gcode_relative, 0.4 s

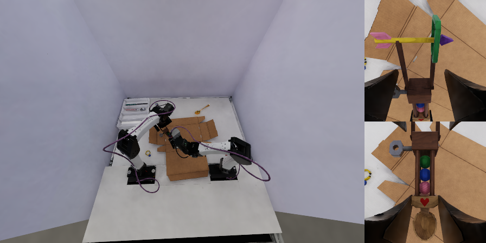R 198 65 141, 71 56 -42, 63 -78 1, 40. L 303 146 164, 38 26 -89, 62 -79 3, 77. Camera -167 16 957, 54 -3 -84, -3 -100 1

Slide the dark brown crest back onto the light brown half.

T1 G91 G1 X0.4 Y0.0 Z-0.1 A0.0 B0.0 C0.0 S0.0
T2 G91 G1 X-0.5 Y-0.6 Z0.7 A-0.6 B-0.2 C-0.4 S78.0
